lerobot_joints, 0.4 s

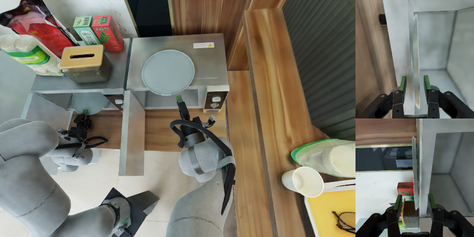R joints 27 16 2 -124 152 125 -71, 603 202 303, 62 78 2, 1 2 -100, 48. L joints 52 42 21 -137 -142 86 79, 324 720 69, 88 47 -3, 3 2 100, 32. Camera 366 -9 956, 24 25 -94, 55 -83 -8
{"right_j1.pos": 26.6, "right_j2.pos": 16.4, "right_j3.pos": 2.2, "right_j4.pos": -124.4, "right_j5.pos": 151.7, "right_j6.pos": 124.7, "right_j7.pos": -71.1, "right_grip.pos": 57, "left_j1.pos": 51.5, "left_j2.pos": 42.2, "left_j3.pos": 20.7, "left_j4.pos": -136.8, "left_j5.pos": -141.7, "left_j6.pos": 85.6, "left_j7.pos": 79.2, "left_grip.pos": 38}

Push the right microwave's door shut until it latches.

{"right_j1.pos": 27.8, "right_j2.pos": 11.1, "right_j3.pos": 2.7, "right_j4.pos": -125.2, "right_j5.pos": 147.5, "right_j6.pos": 134.1, "right_j7.pos": -71.9, "right_grip.pos": 45, "left_j1.pos": 51.5, "left_j2.pos": 42.2, "left_j3.pos": 20.7, "left_j4.pos": -136.8, "left_j5.pos": -141.7, "left_j6.pos": 85.6, "left_j7.pos": 79.2, "left_grip.pos": 38}
